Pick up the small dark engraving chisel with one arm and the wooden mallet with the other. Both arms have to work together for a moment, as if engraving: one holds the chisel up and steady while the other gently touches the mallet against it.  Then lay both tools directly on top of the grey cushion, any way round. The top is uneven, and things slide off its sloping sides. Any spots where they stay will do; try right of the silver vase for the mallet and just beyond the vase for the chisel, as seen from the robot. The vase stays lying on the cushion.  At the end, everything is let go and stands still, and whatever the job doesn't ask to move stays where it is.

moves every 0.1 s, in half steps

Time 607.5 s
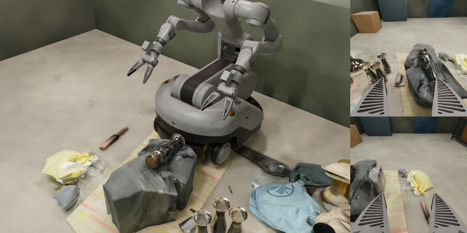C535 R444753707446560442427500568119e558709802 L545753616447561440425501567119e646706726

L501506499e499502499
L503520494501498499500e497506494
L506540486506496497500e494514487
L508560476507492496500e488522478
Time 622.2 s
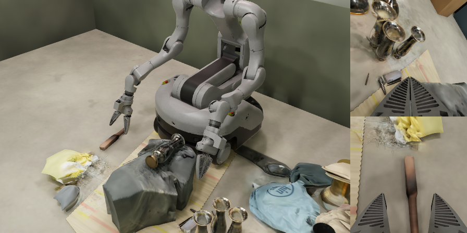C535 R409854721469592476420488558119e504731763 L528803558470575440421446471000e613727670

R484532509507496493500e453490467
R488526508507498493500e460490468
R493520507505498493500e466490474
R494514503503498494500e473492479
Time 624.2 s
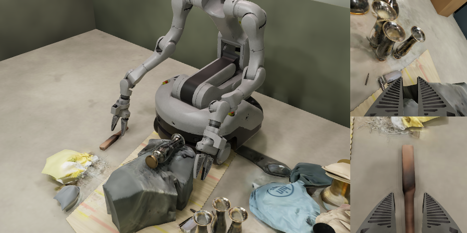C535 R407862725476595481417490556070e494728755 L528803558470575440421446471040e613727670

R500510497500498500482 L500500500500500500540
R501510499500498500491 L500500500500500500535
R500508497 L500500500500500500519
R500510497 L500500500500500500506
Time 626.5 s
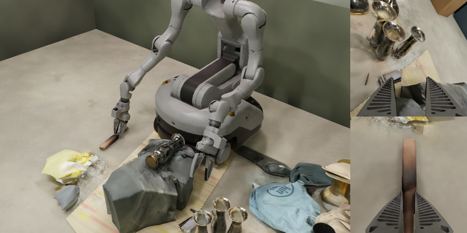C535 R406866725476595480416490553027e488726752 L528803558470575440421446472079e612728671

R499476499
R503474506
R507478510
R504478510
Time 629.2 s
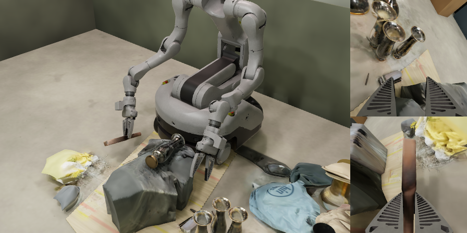C535 R430837681496571430433550554027e501730761 L528803558470575440421446472079e612728671

R536336373430520474490e532506511
R519314396430520477490e535504512
R506306424432518478490e533504510
R492300450432516481490e528502510
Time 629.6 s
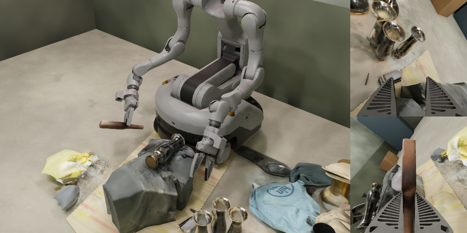C535 R433797661494529404450582528027e508731763 L528803558470575440421446472079e612728671

R483304478436516486490e528502510
R474318502442516490490e528502510
R472340517451514493490e526502508
R473368527459512494490e521500505
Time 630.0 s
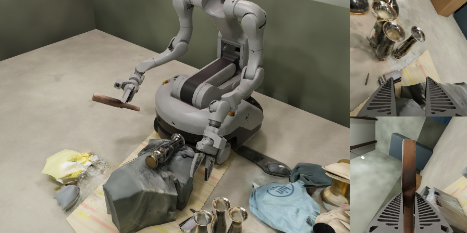C535 R429762661485491402458591498027e512732764 L528803558470575440421446472079e612728671

R479402527469510496490e517500504
R488444519482506498490e511500503
R494476511493504498490e507500502
R493490507
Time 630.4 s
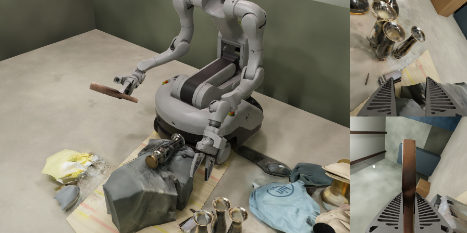C535 R428752663482481404459591490027e514732765 L528803558470575440421446472079e612728671

R496496504
R496496504
R494496505
R493496504
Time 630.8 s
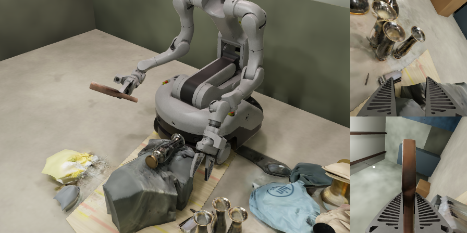C535 R427752664481480404459591490027e514732765 L528803558470575440421446472079e612728671

R496498501
hold
L497500503e499500501
L495498513504502504500e506500503
L490492525509504510500e515498508
L484484539513508518500e525498510
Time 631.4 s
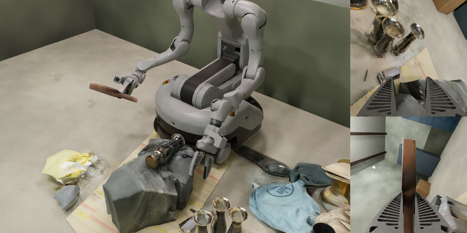C535 R427752664481480404459591489027e514732765 L526802562465575444424442471079e614728672

L479470549515512522500e533496513
L475454555516516526500e539494516
L471434564513518529500e542492519
L470414571510522532500e547490522
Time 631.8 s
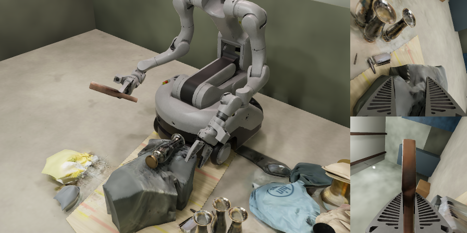C535 R427752664481480404459591489027e514732765 L520789572444570456434430473079e621727676

L472396577507526531500e547488522
L475378582501530531500e547486522
L479366587499530531500e547484522
L486362591494532529500e546482521
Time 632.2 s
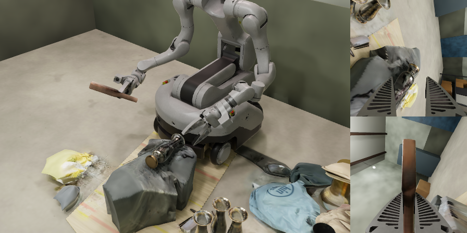C535 R427752664481480404459591489027e514732765 L515763588422554470448416484079e631724680

L493366593492532526500e542482519
L498374593490530525500e539482519
L503388587491526519500e533484519
L506406575491522517500e526486514
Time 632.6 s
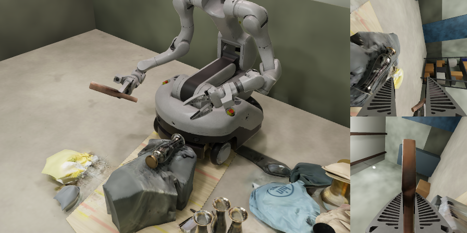C535 R427752664481480404459591489027e514732765 L514737606409538483461408499079e637721684

L507432558491516511500e521490511
L504462537495510507500e511494506
L501482518498506504500e506496500
L500494506
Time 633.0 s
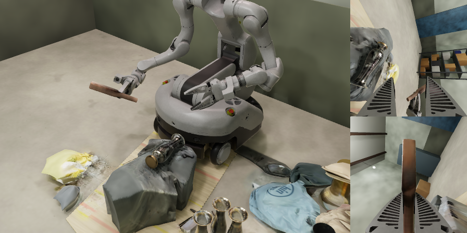C535 R427752664481480404459591489027e514732765 L515731612407534488465406505079e640719685

hold
hold
L499496501
L499496501
hold
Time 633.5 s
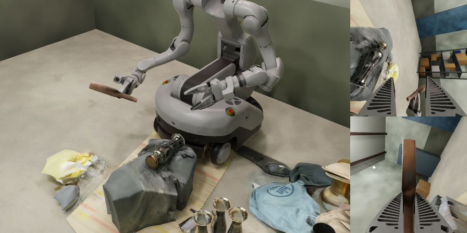C535 R427752664481480404459591489027e514732764 L515731612407534488465406505079e640719685

R504500486499498496490e496500496
R518498446494492484490e487500480
R548494389490480468490e476498459
R578486345491468457490e466494442
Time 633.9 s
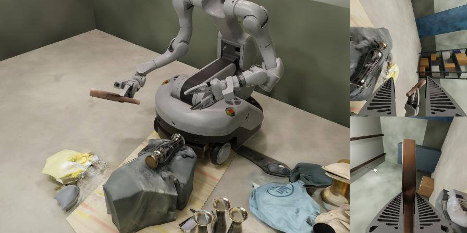C535 R433751649486478403476595482027e511731759 L515730612407534488466406505079e640719685

R613474321494458452490e461488430
R652464319498448450490e458484424
R685456335501440453490e457478423
R699450368503436462490e457474426
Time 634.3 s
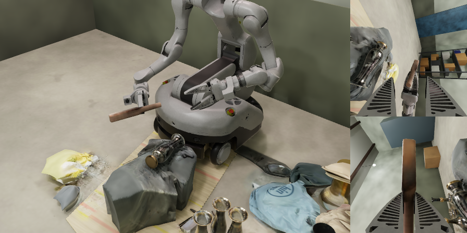C535 R465745615514478404518597481027e503728745 L515730612407534488466406505079e640719685

R691450407507438472490e459472434
R664454446508446482490e467474446
R626466475506458489490e476478459
R577480490503474494490e486486475
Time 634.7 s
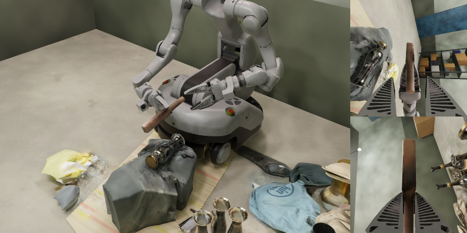C535 R495737604542479412535594494027e497723735 L515730612407534488466406505079e640719685

R533492497501488499490e495494491
R510498502
R508502503
R508502503
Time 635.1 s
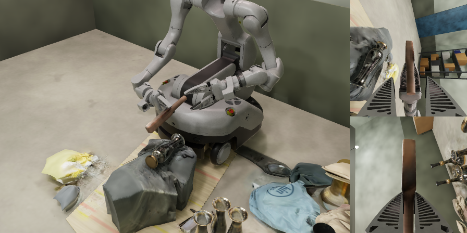C535 R497736604545479413535594495027e496722734 L515730612407534488466406505079e640719685

R508500503
R508500503
R507500502
R504502502
hold
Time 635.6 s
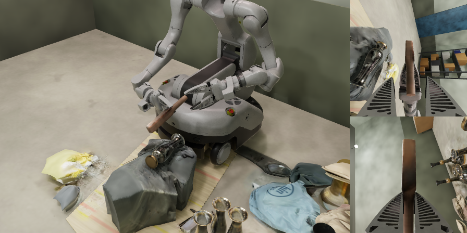C535 R497736604545479413535594495027e496722734 L515730612407534488466406505079e640719685

hold
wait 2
R510498496501500501504 L500500500500500500494
R517494492 L500500500500500500494
R516490494 L500500500500500500488e530478492
